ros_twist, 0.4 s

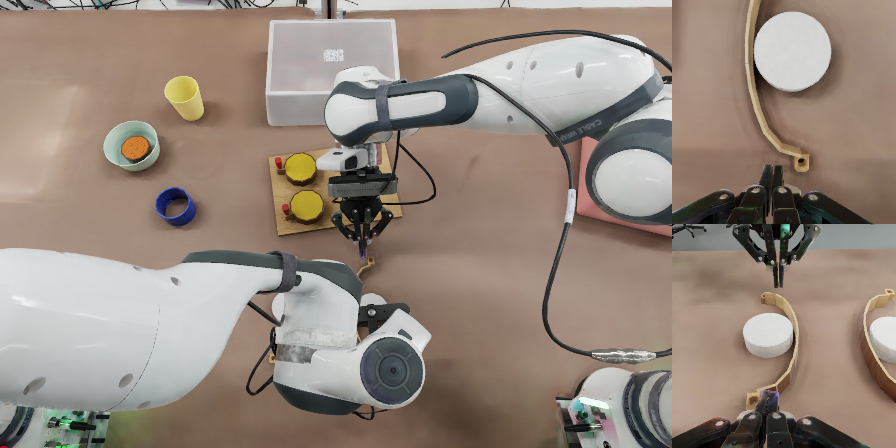R 294 -64 39, -79 -6 -61, -7 100 0, 0. L 67 -75 39, 8 1 -100, 7 -100 0, 0. Camera 19 -15 867, 37 1 -93, 0 -100 0

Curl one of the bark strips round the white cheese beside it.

right_twist: {linear: {x: -0.001, y: 0.000, z: -0.018}, angular: {x: 0.00, y: -0.01, z: 0.01}}
right_gripper: {position: 0.000}
left_twist: {linear: {x: 0.001, y: 0.000, z: -0.018}, angular: {x: 0.00, y: 0.00, z: 0.00}}
left_gripper: {position: 0.000}
